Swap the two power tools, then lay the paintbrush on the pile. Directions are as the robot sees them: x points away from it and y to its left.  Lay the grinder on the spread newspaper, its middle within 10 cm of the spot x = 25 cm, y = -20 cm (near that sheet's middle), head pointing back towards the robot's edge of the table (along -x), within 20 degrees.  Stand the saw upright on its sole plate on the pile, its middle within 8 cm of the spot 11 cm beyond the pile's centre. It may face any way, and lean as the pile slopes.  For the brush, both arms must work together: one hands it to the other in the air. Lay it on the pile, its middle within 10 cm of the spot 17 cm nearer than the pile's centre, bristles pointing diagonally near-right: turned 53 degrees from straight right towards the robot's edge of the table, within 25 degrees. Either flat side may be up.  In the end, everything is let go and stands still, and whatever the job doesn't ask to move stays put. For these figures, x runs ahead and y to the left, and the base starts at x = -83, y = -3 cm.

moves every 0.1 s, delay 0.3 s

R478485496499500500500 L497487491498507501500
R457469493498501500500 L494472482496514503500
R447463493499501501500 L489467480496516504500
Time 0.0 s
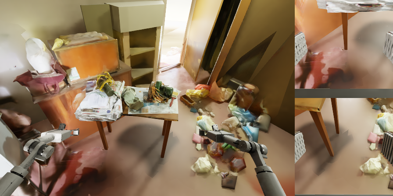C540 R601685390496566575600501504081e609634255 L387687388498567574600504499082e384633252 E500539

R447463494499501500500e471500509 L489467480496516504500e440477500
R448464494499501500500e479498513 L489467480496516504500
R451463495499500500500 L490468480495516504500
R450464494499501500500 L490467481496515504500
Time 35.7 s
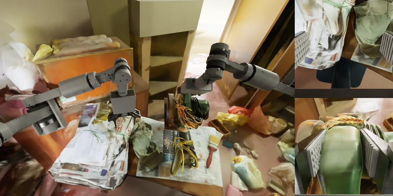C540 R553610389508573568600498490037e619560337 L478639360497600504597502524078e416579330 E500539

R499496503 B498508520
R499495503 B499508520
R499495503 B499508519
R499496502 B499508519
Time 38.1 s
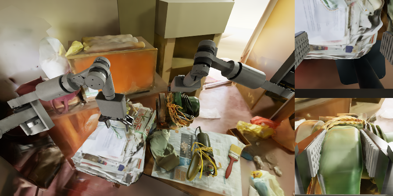C540 R539611393502574567600498499037e610561339 L472631347504600509597498478078e404581331 E500539

R461495511499489501490 L501494489502522498500
R461494510500489502490 L502495491503521499500e497503498
R462494510500490502490 L503495491503521499500e499504498
R461495510500490502490 L506495490502522498500
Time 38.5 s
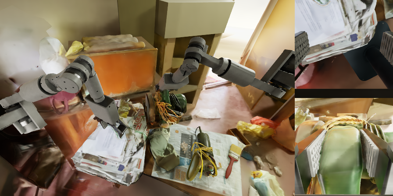C540 R523611396490576564599500515037e603561339 L469626339510599510584497445078e399580331 E500539

R461495510499489502490e480506499 L506495492502521498500
R461494510499489502490e478505499 L507495492502521498500
R459495509500490503490 L507495491502521498500
R460495509499490502490 L506495491502521498500
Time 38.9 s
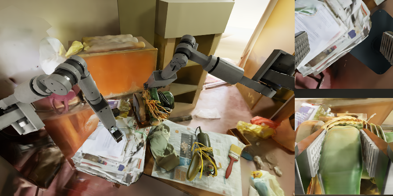C540 R507612400478577560595503531037e596562339 L471624335515598510560499420078e397581331 E500539

R461494509499489502490 L506495491503522499500
R462495509500489502490 L504497495502512499500e504504498
R464497508499490502490 L501499500e504507497
R473504505499494502490
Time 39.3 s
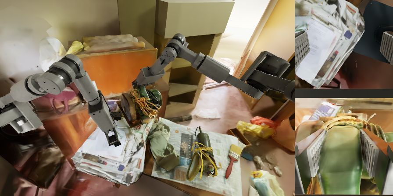C540 R493612403469578554590505544037e588563339 L474623331520598507534499406078e396580331 E500539

R483511504500498502490
R490516502
R495520500
R497517500e500517495
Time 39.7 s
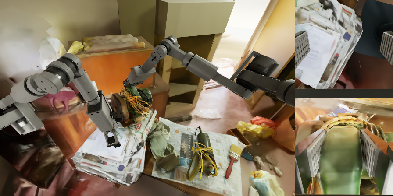C540 R479615406460579547583508556037e578563337 L475622330522597506523500403078e397581331 E500539

R497513500e499516496
R496510500
R496507501
R496507501 Le505505498
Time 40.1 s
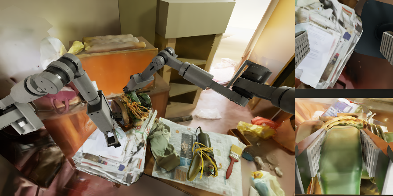C540 R479625406461579547582507556037e577568336 L475622330522597506523500403078e397581331 E500539

R498508501 Le505505498
R497504500
R498501499
R498499499
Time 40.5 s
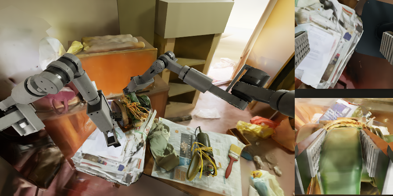C540 R478627408459577549583509555037e577571335 L475622330522597506523501403078e397582330 E500539

R497499500
R497499500
R498500499
R498500499
R497499500
R498499500
R498499500
R497499499
R498500499
R498500500
R497499500
R497499499
R498500499
R498499500
R498499500501499500536
R497499500501498500536
R496498499500498500533
R498498499500500500515
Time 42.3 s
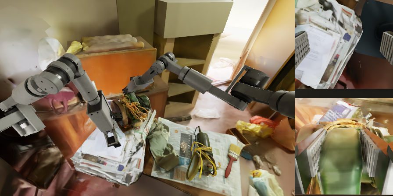C540 R477627408458577549583509555037e577572335 L475622330522597506523500403078e398583330 E500539

R504485495500500500507
R508471489500499500505
R509466490501499500508
R510469490501500500506
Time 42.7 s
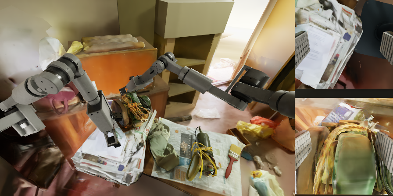C540 R476625407457576549582509557071e578571335 L475622330522597506523500403078e398583330 E500539

R521478484497504499506
R531487478493507497500
R541497473491510495500
R548504468489513495500e517503501
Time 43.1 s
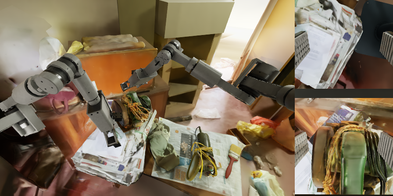C540 R481613401458577549582509556076e583567337 L475622330522597506523500403078e398583330 E500539

R551507467489513495500e517506500
R550508467488513494500
R550508468488513494500
R548507470489513495500
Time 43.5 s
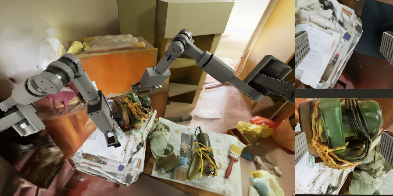C540 R501612388472586542592510539077e591565339 L476622330522597506523500403078e398583330 E500539

R550508470489513495500
R551508470489513494500
R553510475488514494500e520511496
R554511478488514495500e523514494
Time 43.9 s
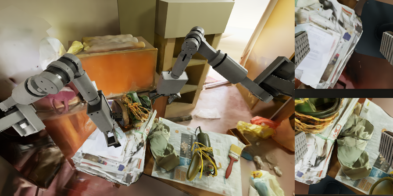C540 R520616376486594531598508520077e598566339 L476622330522597506523500403078e398583330 E500539

R554513482490512499500
R555513487493510502500
R558515492493511502500
R559516495493511502500
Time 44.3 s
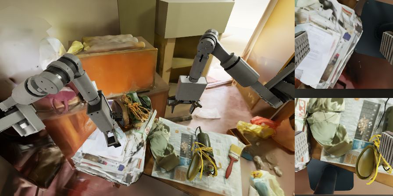C540 R546621363500599514600501495077e610570336 L476622330522597506523500403078e398583330 E500539

R560517496493511503500
R561517497493511503500
R563517497493511502500e543507471
R562517497493511502500e538506471
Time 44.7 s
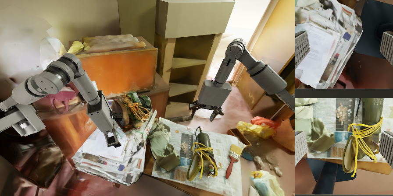C540 R568626360498600504598503481077e629574330 L476622330522597506523500403078e398583330 E500539

R559518497493511503500
R559517497493511502500
R560516497492511502500
R560517497492511503500
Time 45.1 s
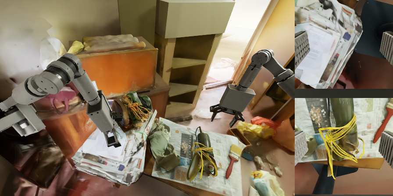C540 R594633359493600495594504465077e649577318 L476622330522597506523500403078e398583330 E500539

R560517497493511502500
R560516496493511502500
R551521495493511503500
R541527494493511503500
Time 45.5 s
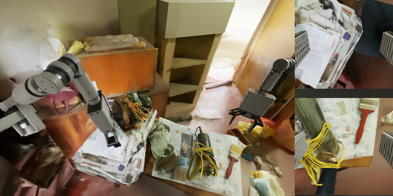C540 R622642358487598484586503448077e662575307 L476622330522597506523500403078e398583330 E500539

R522536491496506501500
R507544489
R495552486
R488557484
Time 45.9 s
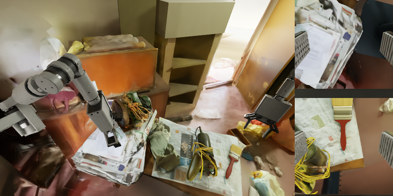C540 R643652357480596478576501436077e665575303 L476622330522597506523500403078e398583330 E500539

R491533489e492523492
R497507496e496509497
hold
hold
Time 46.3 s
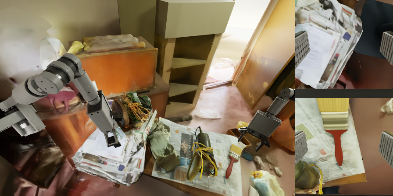C540 R641672352480596478576500435077e663584299 L476622330522597506523500403078e398583330 E500539

hold
R495512503500498501500
R490525506
R487528506499498500500
R487528506499497500500
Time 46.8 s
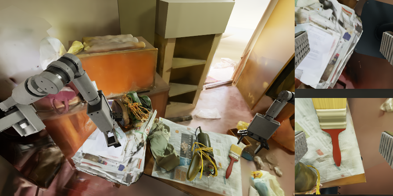C540 R641675350480595476576500435077e662587298 L476622330522597506523500403078e398583330 E500539

R490523503
R493519499
R495516497
R496515496
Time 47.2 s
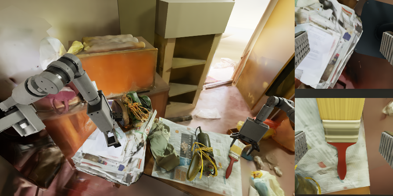C540 R637686353481595476579500438077e655592302 L476622330522597506523500403078e398583330 E500539

R497512496500499500496
R497509497
R499504498500500500495
R500501499500500500490
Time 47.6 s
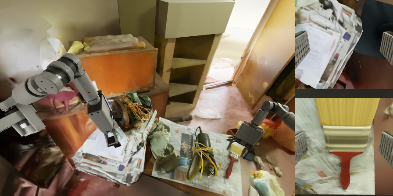C540 R634694353481595476579500439077e651595303 L476622330522597506523500403078e398583330 E500539

R500500500500500500490
R499500500500500500490
R500500500500500500490
R500499500500500500490
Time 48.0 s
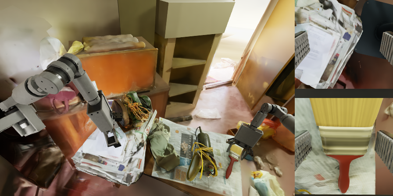C540 R634696352481595475579500439067e651596302 L476622330522597506523500403078e398583330 E500539

R500500500500500500490
R500500501500500500490
R500500500500500500495
R500500500500500500495
